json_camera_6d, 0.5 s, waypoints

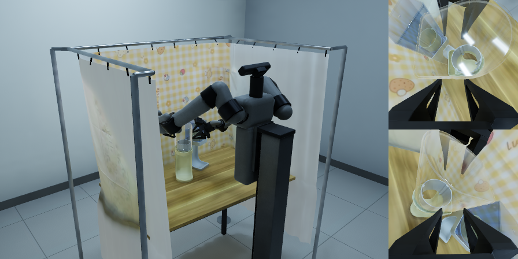R -5 31 2013, -84 41 37, -11 -79 61, 44. L -122 25 1993, 54 63 55, 13 59 -80, 47. Camera 981, 0 -94 -34
{"right": {"position": [-0.005, 0.031, 2.013], "rotation": [-0.537, -0.467, -0.703, -0.113, -0.785, 0.608], "gripper": 0.044}, "left": {"position": [-0.122, 0.025, 1.993], "rotation": [0.828, -0.509, -0.236, 0.133, 0.587, -0.799], "gripper": 0.047}}

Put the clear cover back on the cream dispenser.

{"right": {"position": [-0.012, 0.025, 2.006], "rotation": [-0.509, -0.477, -0.717, -0.116, -0.787, 0.606], "gripper": 0.044}, "left": {"position": [-0.109, 0.025, 1.999], "rotation": [0.816, -0.514, -0.265, 0.118, 0.597, -0.794], "gripper": 0.047}}
